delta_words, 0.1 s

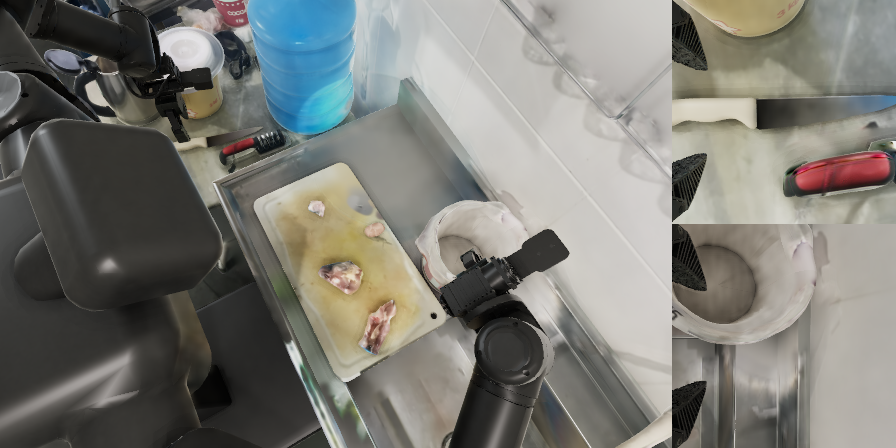R 300 761 187, 45 86 23, 47 0 -88, 80. L -432 1002 703, 1 100 0, 22 0 -98, 76. Camera 1080, 0 93 38, 100 0 0

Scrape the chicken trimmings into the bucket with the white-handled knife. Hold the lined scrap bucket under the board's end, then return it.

R right 3 down 1 away 3 tipaway 0 close 1 L left 3 down 9 tipaway 0 close 1
